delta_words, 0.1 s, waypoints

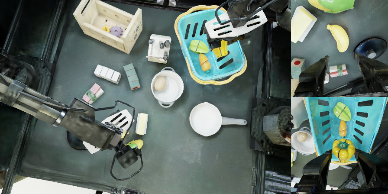R 221 513 262, -2 100 1, 95 2 30, 48. L -122 631 30, -12 98 13, -78 -1 -62, 59. Camera 699, 0 98 20, 100 0 0

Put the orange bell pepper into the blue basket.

R right 5 down 9 tipnear 1 cw 1 tipright 1 close 4 L right 4 down 3 near 10 cw 1 tipright 1 open 1
